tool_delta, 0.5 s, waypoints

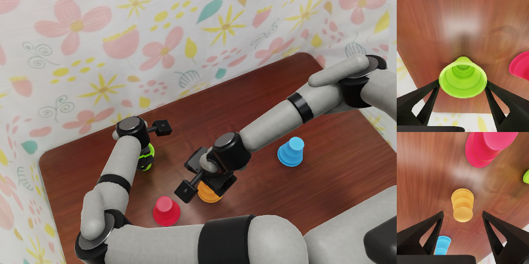R 29 870 353, -2 100 1, -73 -2 68, 80. L -178 896 443, -1 100 0, 44 1 -90, 90. Camera 969, 0 87 50, 100 0 0

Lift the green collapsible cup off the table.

R475510455496529507501 L515501502499501500488
